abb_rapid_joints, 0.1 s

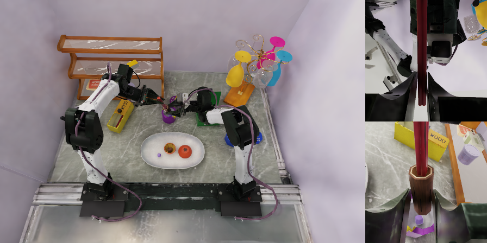R joints 25 121 66 45 -67 -29, 389 36 117, -2 100 -7, 95 4 30, 28. L joints -12 109 93 -59 61 -85, 351 67 240, -5 -89 -45, 92 -21 32, 11. Camera -156 5 976, 48 -4 -87, 0 -100 5
T_ROB_R: MoveAbsJ [24.6,121.5,65.9,44.6,-66.5,-28.7], vmax, fine, tool0;
T_ROB_R: g_MoveTo 28.4;
T_ROB_L: MoveAbsJ [-11.6,108.8,92.6,-58.9,61.1,-85.2], vmax, fine, tool0;
T_ROB_L: g_MoveTo 11.0;

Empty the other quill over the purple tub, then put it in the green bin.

T_ROB_R: g_MoveTo 0.0;
T_ROB_L: MoveAbsJ [-11.8,109.6,92.8,-59.2,61.7,-83.6], vmax, fine, tool0;
T_ROB_L: g_MoveTo 0.0;
